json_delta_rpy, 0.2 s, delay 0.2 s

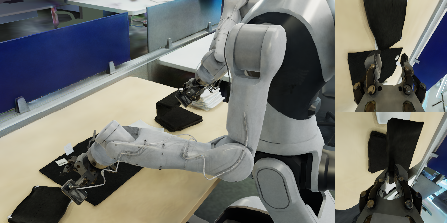R 391 -54 144, 60 -2 -80, 80 -2 60, 13. L 437 536 93, 66 27 -70, 65 27 71, 50. Camera -241 953 740, 51 -71 -48, -82 -58 -1

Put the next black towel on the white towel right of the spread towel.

{"right": {"position": {"x": 19.6, "y": 23.4, "z": 0.3}, "rotation": {"roll": 0.1, "pitch": -0.1, "yaw": 0.4}, "grip": 0.00}, "left": {"grip": 0.42}}
